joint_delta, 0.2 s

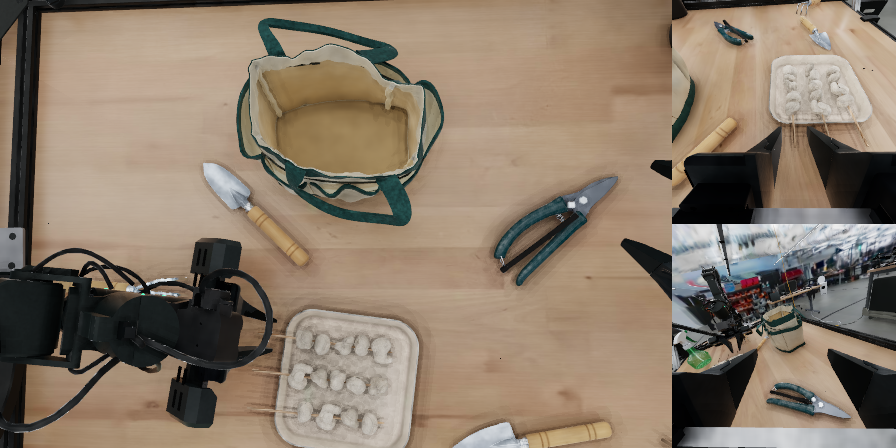R joints -8 6 2 -6 17 18, 83 -234 163, 42 89 -16, 86 -45 -26, 80. L joints -5 84 20 21 3 2, -37 131 37, -11 -73 -67, -99 14 1, 28. Camera 4 -1 706, 12 8 -99, 0 -100 -8

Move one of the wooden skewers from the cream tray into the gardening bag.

L500517497520500503499
